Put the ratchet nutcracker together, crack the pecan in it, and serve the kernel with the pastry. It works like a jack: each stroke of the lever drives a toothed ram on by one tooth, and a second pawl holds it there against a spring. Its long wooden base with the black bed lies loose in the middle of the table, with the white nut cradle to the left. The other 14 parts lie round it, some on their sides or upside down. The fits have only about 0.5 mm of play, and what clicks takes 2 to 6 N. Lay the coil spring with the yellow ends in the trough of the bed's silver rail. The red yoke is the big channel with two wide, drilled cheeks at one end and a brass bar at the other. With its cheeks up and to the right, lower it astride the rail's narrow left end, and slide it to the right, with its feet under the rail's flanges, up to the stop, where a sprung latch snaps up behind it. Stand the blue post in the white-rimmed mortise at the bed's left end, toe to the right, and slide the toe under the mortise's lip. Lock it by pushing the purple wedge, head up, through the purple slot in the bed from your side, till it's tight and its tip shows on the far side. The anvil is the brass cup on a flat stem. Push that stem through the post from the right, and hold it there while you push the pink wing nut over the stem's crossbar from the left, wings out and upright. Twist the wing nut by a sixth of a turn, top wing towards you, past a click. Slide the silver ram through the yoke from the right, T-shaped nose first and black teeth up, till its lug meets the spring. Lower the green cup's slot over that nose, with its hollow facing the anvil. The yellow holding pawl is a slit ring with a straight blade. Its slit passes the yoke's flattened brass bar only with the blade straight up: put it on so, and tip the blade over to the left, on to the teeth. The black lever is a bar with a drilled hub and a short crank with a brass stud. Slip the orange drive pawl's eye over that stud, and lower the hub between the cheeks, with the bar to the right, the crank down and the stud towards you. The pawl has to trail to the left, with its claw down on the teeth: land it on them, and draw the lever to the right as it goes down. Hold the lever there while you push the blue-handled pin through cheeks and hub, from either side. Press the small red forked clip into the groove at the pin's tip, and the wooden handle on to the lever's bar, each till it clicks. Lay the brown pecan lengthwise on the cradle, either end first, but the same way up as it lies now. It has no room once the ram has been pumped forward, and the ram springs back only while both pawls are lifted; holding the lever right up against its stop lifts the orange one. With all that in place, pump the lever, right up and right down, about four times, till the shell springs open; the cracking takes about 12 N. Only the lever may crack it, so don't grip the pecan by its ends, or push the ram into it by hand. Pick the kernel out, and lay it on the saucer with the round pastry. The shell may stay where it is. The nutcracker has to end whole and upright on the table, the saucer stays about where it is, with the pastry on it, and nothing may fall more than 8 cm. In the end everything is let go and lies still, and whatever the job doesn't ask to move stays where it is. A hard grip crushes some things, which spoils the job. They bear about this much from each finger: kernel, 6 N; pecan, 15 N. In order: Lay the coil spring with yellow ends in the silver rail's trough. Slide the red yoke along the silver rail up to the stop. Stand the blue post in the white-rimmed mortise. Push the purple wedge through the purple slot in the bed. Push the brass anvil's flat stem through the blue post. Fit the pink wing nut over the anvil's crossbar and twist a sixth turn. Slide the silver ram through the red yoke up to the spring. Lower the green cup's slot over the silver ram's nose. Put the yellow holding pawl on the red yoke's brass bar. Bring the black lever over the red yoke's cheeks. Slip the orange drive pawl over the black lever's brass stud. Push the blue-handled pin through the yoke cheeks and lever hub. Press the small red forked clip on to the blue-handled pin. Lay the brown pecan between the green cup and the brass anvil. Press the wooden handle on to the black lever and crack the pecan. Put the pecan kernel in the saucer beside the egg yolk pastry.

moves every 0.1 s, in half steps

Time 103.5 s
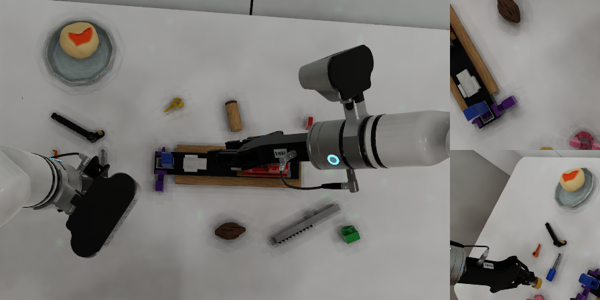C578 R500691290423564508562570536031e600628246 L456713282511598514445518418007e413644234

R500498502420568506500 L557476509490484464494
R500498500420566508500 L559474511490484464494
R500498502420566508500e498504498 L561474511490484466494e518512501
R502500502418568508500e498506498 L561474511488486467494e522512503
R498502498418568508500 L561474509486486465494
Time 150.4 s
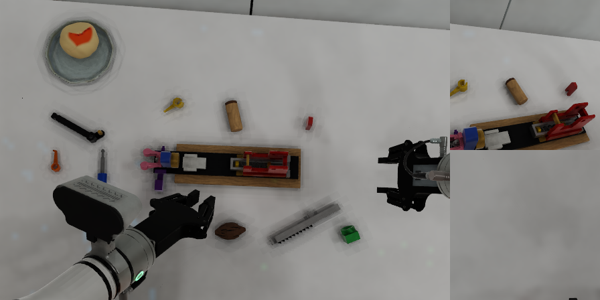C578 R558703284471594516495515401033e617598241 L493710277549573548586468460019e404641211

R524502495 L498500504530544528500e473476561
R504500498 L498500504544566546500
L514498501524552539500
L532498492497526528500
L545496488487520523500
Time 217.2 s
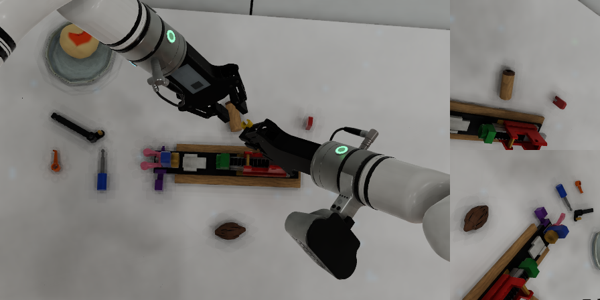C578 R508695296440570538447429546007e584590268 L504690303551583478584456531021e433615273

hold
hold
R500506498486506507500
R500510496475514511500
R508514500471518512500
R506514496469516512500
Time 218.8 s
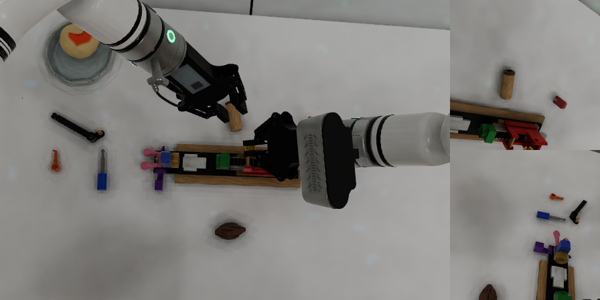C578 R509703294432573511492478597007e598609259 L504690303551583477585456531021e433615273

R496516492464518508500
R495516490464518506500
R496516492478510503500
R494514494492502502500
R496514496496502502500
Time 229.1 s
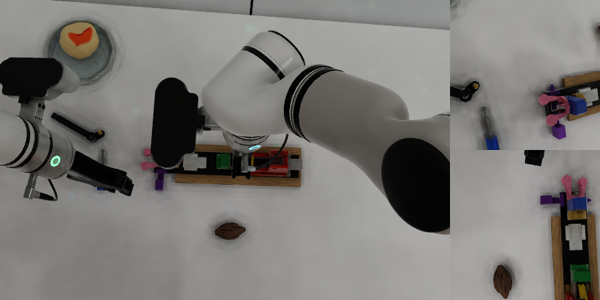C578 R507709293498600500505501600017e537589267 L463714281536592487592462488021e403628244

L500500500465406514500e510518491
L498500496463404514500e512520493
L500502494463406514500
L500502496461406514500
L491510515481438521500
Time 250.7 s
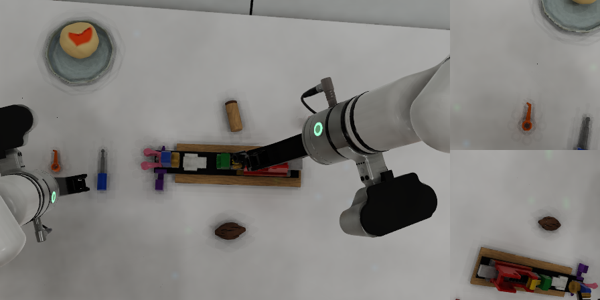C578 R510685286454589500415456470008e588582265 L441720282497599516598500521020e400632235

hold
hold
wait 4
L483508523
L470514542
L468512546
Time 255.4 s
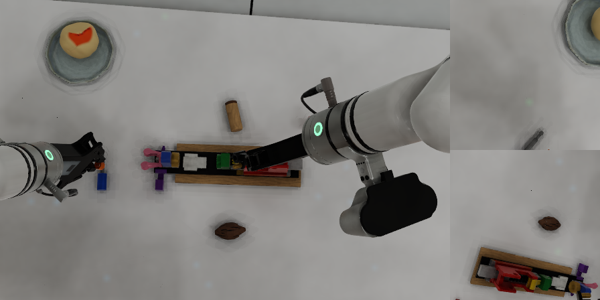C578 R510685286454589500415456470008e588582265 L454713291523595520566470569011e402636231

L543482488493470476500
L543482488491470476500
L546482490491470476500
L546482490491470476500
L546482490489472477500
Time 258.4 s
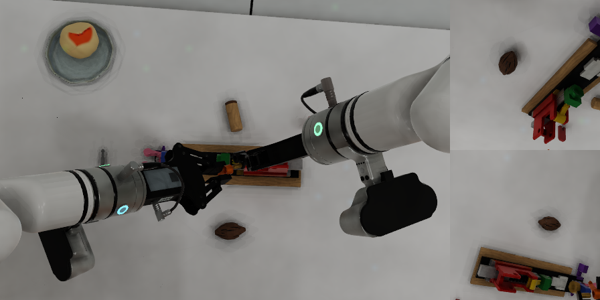C578 R510685286454589500415456470008e588582265 L501694284572565523462510592011e419651220

L498498504
hold
hold
hold
L502502498
L504504498
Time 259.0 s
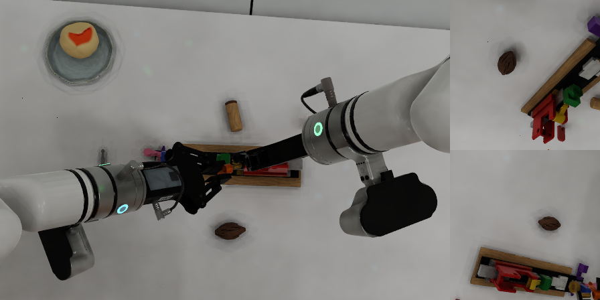C578 R510685286454589500415456470008e588582265 L501694284572565523462509592011e419651220

L504504502
L506504504
L508504504e495496510
L512502503e493494512
L512502507
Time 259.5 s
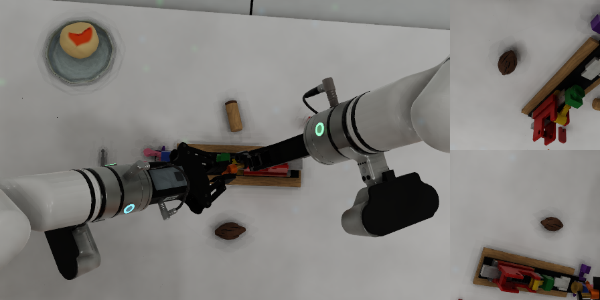C578 R511686286455589500415457470008e588582265 L502695285572566523461510592011e418650221

R496496500 L514504507
R492496498 L512504505
R490494499 L506502504
R488494497 L504500504
R486494497 L504498502
R486494497 L504498502
R488494497 L504498502
R488494497
R488494497
R486494497
R486494497
R488494497
R488494497
R488494497
R486494497
R486494497 L500498500
R488494497 L496496500
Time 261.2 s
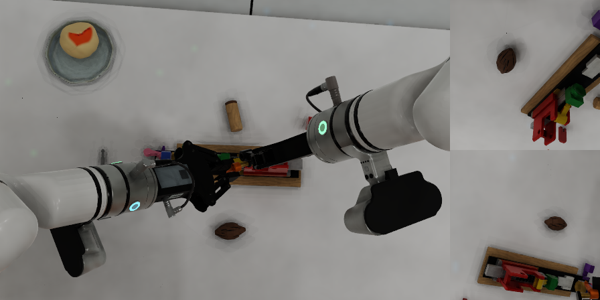C578 R512686286456590500414458470008e588582265 L503696285572566523462509592011e419651222

R488494497 L494494498
R490494497 L494494498
R492498496 L494496496
R496498498 L494494496
L494494496e486492503
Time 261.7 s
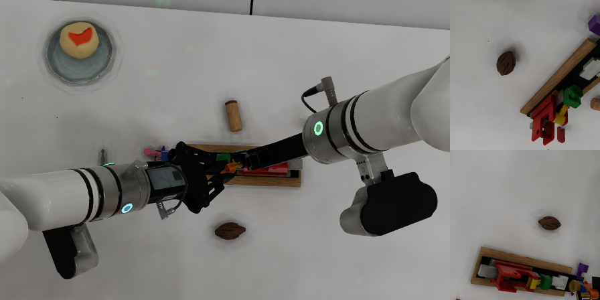C578 R510685286454589500415456470008e588582265 L501695285572566523461509592011e417650221

L494494496e484492503
R504502502 L496496498
R506504502
R506504502
R506504502
R506502500
R504502500
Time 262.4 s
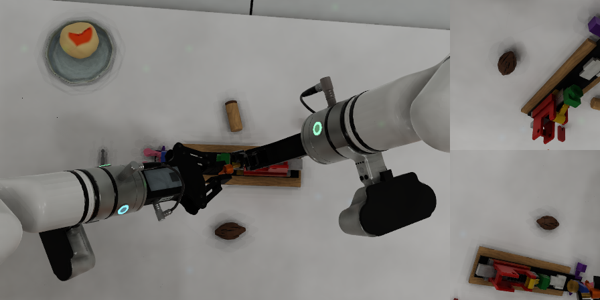C578 R510685286454589500415456470008e588582265 L501694284572565523462509592011e416649221

hold
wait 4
L498498500500502504500
L498498502498502506500
L502500502
L504502504
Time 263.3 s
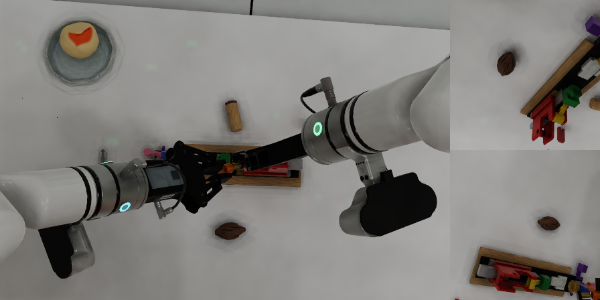C578 R510685286454589500415456470008e588582265 L501694285571567523462509592011e416649223

L506506502
L510506503
L512504505
L514504505
L510506503
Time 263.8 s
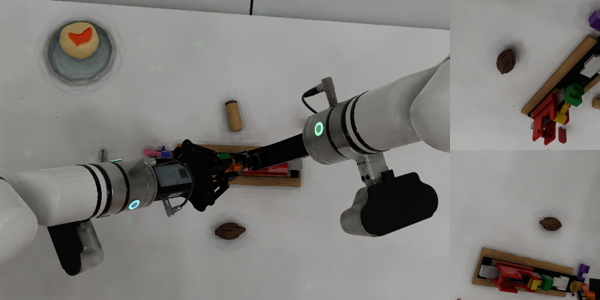C578 R511685286455589500415457470008e588582265 L503695285571567522462509592011e417649225

L504504502
hold
hold
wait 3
L500502500500500500514
L500502500500500500513
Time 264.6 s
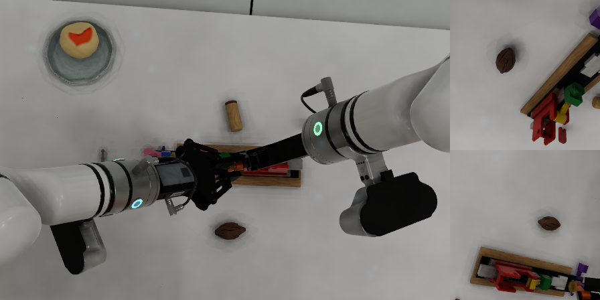C578 R510685286454589500415456470008e588582265 L504696286571567523462509592018e418650225

L500500500500500500510
hold
hold
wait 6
L494494498
L490490497
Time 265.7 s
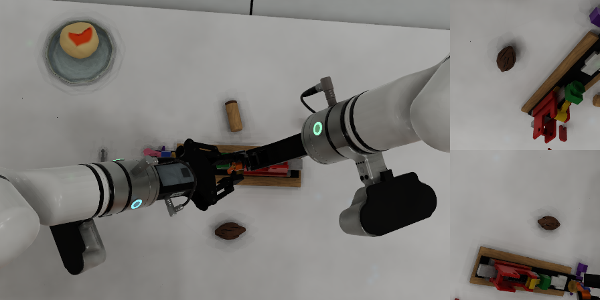C578 R510685286454589500415456470008e588582265 L504695285571567523462509592023e417649225

L478484493
L470480492
L478488493
L488500497
L496504498
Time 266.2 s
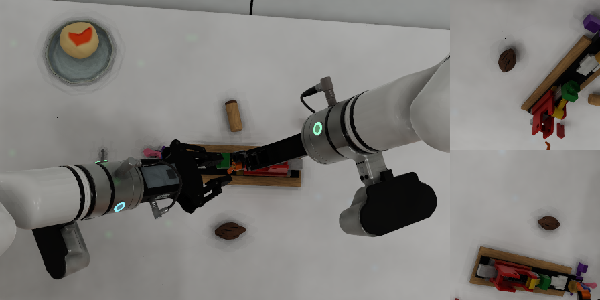C578 R510685286454589500415456470008e588582265 L500691284571567523462509592023e415648224

L496504498
L496504500
L496502500
hold
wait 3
R504490504508486502493 L480500495503506514500
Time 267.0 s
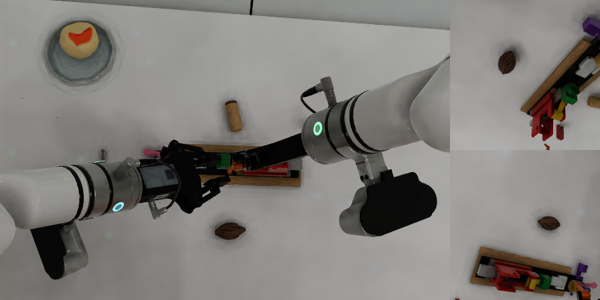C578 R510685286454589500416457467008e588582265 L499692284570568522462509592023e414647225

R508478506516472501493 L459502490505512528500
R510482507518468503493 L450502493506518534500
R510490507518466503493 L447502491506518534500
R513496509518468503493 L448500493506518532500
R511496509518468503493 L447500491504520532500
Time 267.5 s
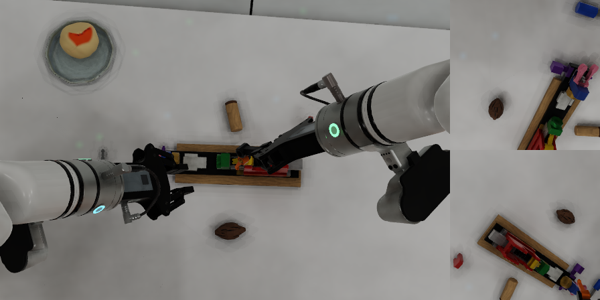C578 R513682287452588500432463436008e593583263 L486692281551584516475496597023e410641236

R511500509518468503493 L450500493502520532500
R510500507518468503493 L451500491502520532500
R510500507518470503493 L470498496517548523500
R510502507518470503493 L490498501531574514500
R511504509518468503493 L498498504537580510500
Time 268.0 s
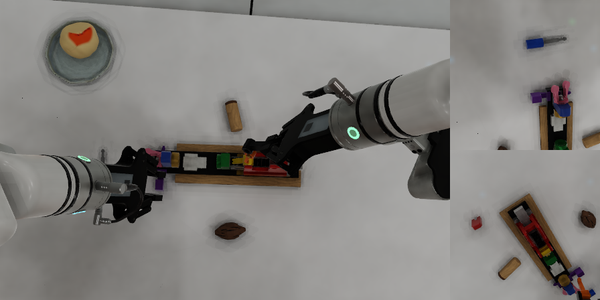C578 R515681290450587501456476414008e597588261 L479692279538592512521479595023e406633244

R510508507518468501493 L500498502537580510500
R506514506518470503493 L498498504535580510500
R506520506520468503493 L498498504535580510500
R508538506520468503493 L498500504535580510500
R506554506518468503493 L500500502535580510500
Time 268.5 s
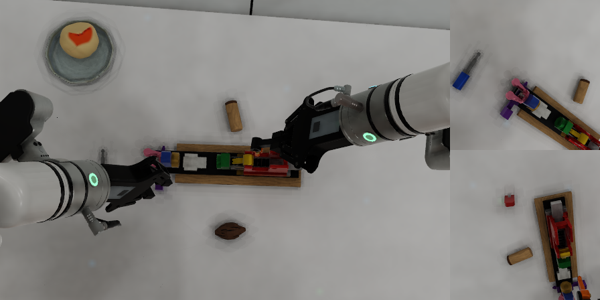C578 R518687292448586502485493401008e599595260 L479692279538592512582460542023e400626244

R504568502512478503493 L486518499519548513500
R500572498508488502493 L472536497503520516500
R498576496506490502493 L468544496499512520500
R498550498504492502493 L482528499501508512500
R496522496 L480536495499512514500
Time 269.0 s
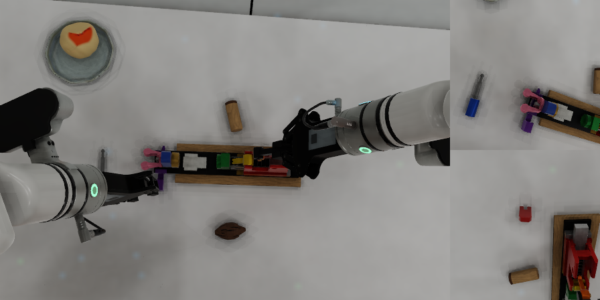C578 R519702292448585502496500400008e598607259 L472701278528596509593471523023e400624246

R494504496 L466552494497516520500
R496500500 L472544493499512518500
L474542497499512516500
L472546495497514518500
L474542495497512516500
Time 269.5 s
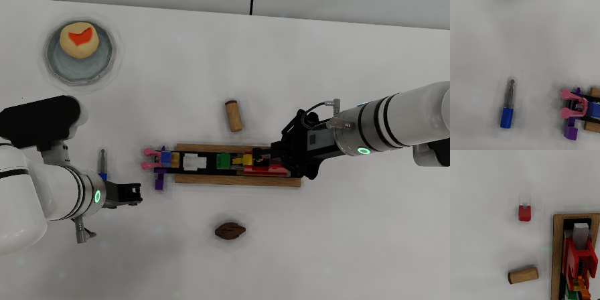C578 R519702292447585502496500400008e598607259 L464713276512599504598488513023e404626249

L490522497498508508500
L490520499498506506500
L488522499498508508500
L490522497498508508500
L494516498498506506500
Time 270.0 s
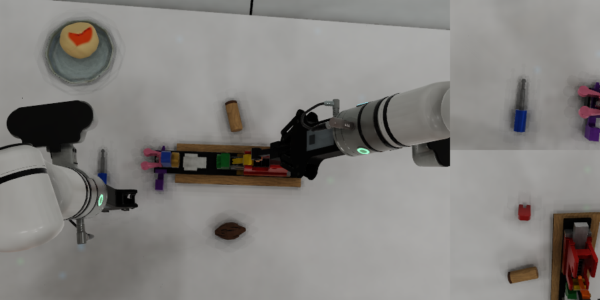C578 R519702292447585502496500400008e598607259 L460718275505600502600495506023e406627251

L492514498498504506500
L494512498498504504500
L494512498498506504500
L494512498500504504500
L498512498500504504500
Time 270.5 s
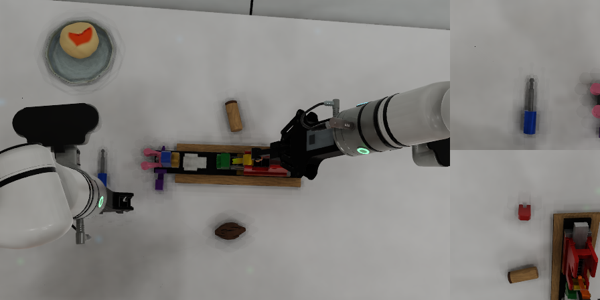C578 R519702292447585502496500400008e598607259 L458721275500600500600500503023e407627251

L500508500
hold
hold
hold
L491504524
L482508545
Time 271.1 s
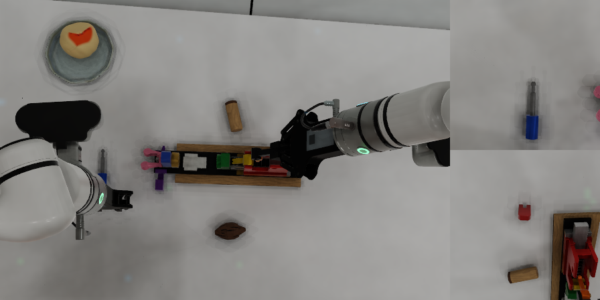C578 R519702292447585502496500400008e598607259 L456723278499600500600501501023e408627252

L479506549
L486504537
L489502527
L495510518
L497516510
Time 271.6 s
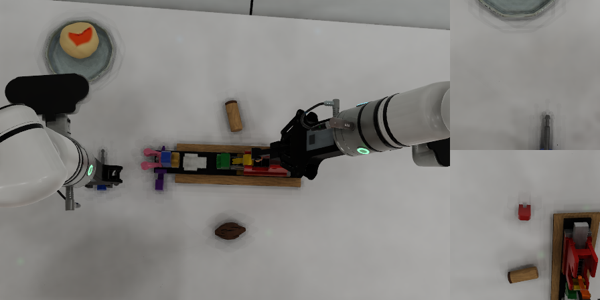C578 R519702292447585502496500400008e598607259 L452725285499600500600501502023e409626254

L500516504
L502514504
L500512502
L500512500
L502514500
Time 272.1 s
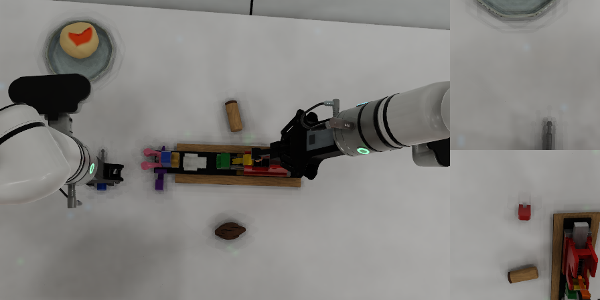C578 R519702292447585502496500400008e598607259 L452728286499600500600501502023e410627254

L502512498
L502506498
hold
L500502500500500500491
L500502500500500500491
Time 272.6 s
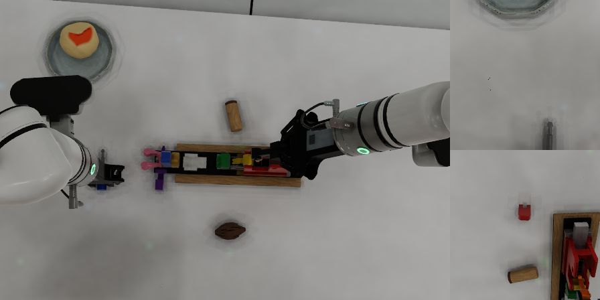C578 R519702292447585502496500400008e598607259 L452729286499600500600501502019e410628253

L502502500500500498486
L502500500500500498488
L500500498498498500490
L500500498498500500494
L500500500500500500494
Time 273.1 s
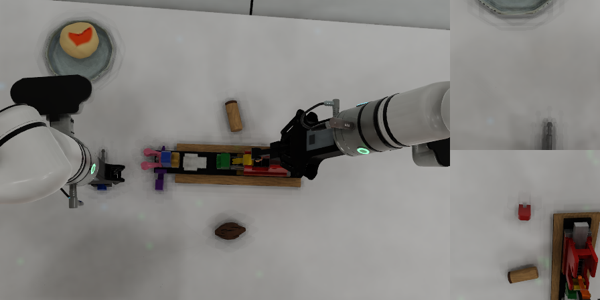C578 R519702292447585502496500400008e598607259 L453729286500600500600500502013e410628254

L500502500500500500494
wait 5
R500502498 L500480500
R500504498 L502458500
R500504500 L516440499502500492490
L528436497501500486490
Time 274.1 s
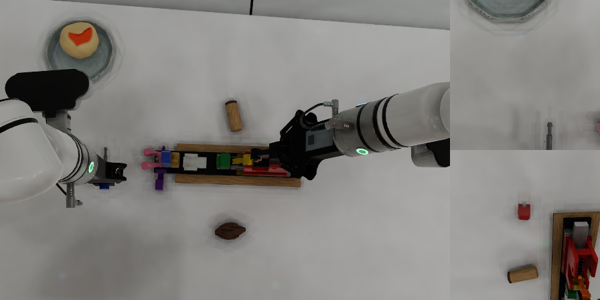C578 R518703292447585502496500400008e598607259 L456720285504600500600496502014e407625254

L528442495499500486490
L540456492499502480490
L555466489499502474490
L549478487499500476490
L554488489501500476490
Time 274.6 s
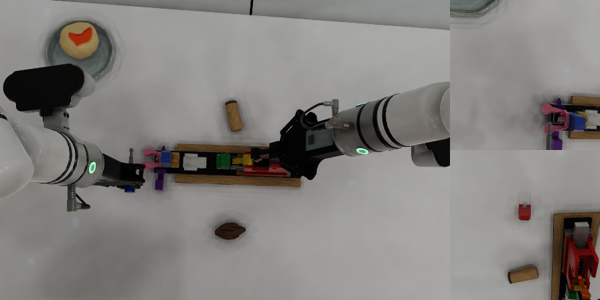C578 R518703292447585502496500400008e598607259 L468711283523597499597477501014e403623250

L563494487500500470490
L553496487499500476490
L553500487499500476490
L565498489500500470490
L553498487499498476490
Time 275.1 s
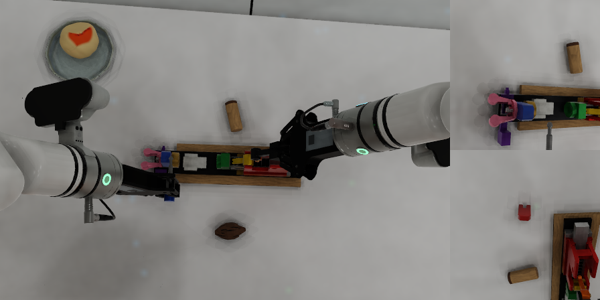C578 R519703292447585502496500400008e598607259 L482711279545589499589455500014e402629244

L554500489499500476490
L565498489500502470490
L554498489499498476490
L555498489499498476490
L567498488500500470490
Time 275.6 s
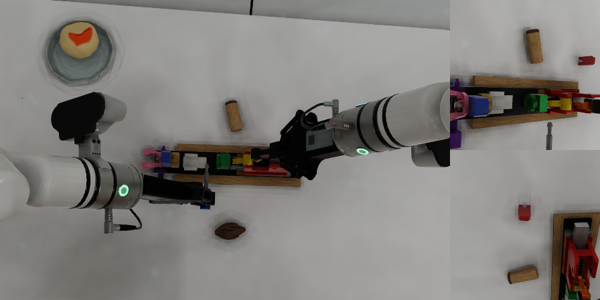C578 R519703292447585502496500400008e598607259 L496711277563578498577437498014e405635238

L555496487497498476490
L555498489497498476490
L564500491500500470490
L555500487497498474490
L548502491497496478490
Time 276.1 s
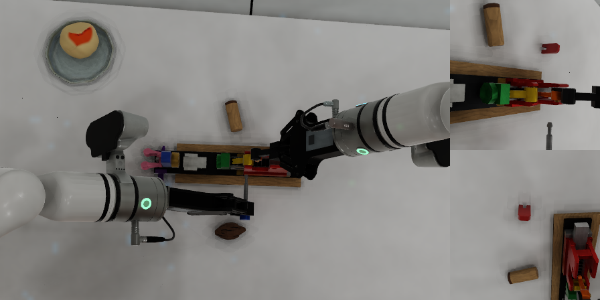C578 R519703292447585502496500400008e598607259 L510711274578562498562422498014e412644232

L544508494501498482490
L542510490497500482490
L536504492497500484490
L528502495497500488490
L520500495500500492490
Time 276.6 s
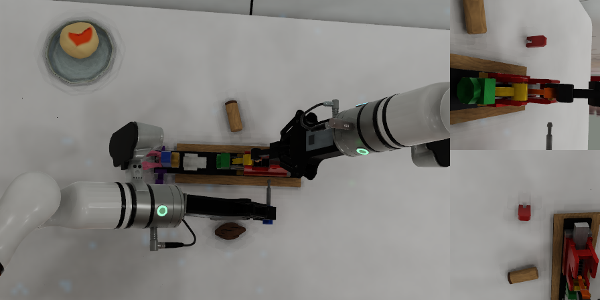C578 R519703292447585502496500400008e598607259 L517713272585552497552415498014e419649229

L510504503
L508506508
L507506512500500498490
L509504512
L509506512500500496490
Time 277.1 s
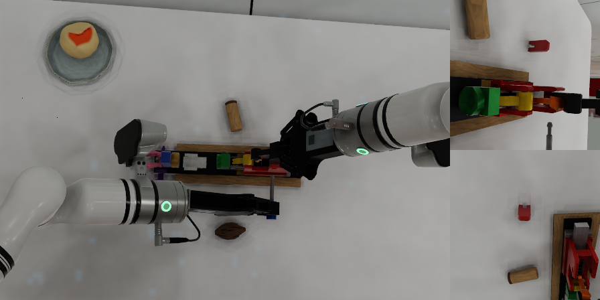C578 R519703292447585502496500400008e598608259 L519715274586551498551414499014e422650230

L506502506
L504498500
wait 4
R500502498
R500504498
R500512500
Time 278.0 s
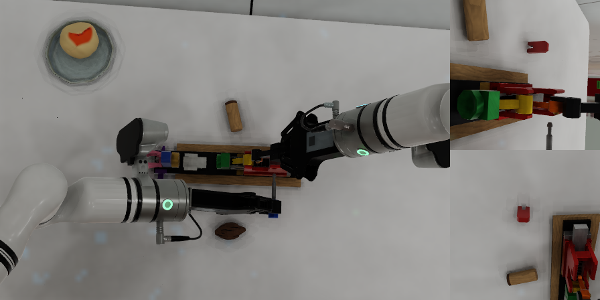C578 R519704292447585502497500400008e598608259 L519715275587550498550413499014e424651231

R500520500
R508514500
R516506499
R520502501
R522504501
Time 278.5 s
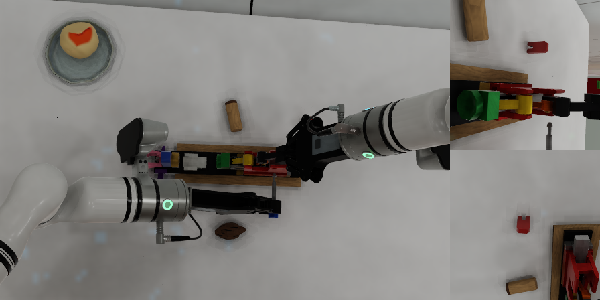C578 R521706292447585502497500400008e599610258 L519715275587550498550413499014e424651231

R520508501
R516510501
R510506501
R506504502
R506506500
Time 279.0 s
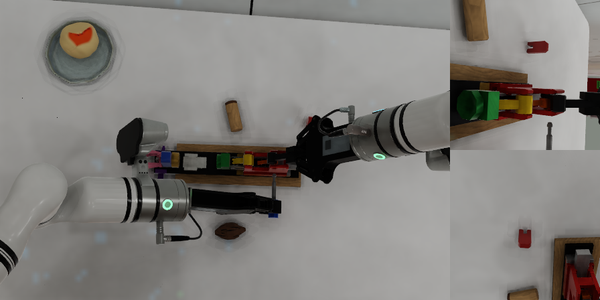C578 R525709292447585502497501400008e600611256 L519715275587550498550413499014e424651231

R506508500
R502508500
R500510500
R498506500
hold
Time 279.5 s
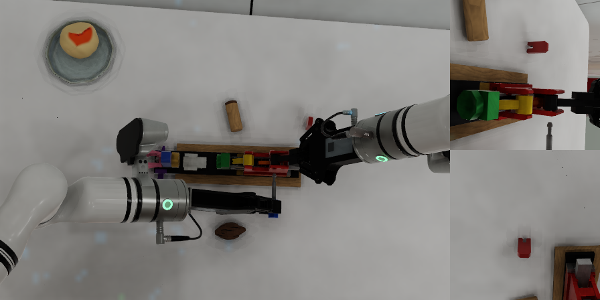C578 R526711292448585502497500400008e600613256 L519715275587550498550413499014e424651231

hold
hold
hold
hold
R496498502
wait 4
L500500504
L500500508
L501500510
L500500508
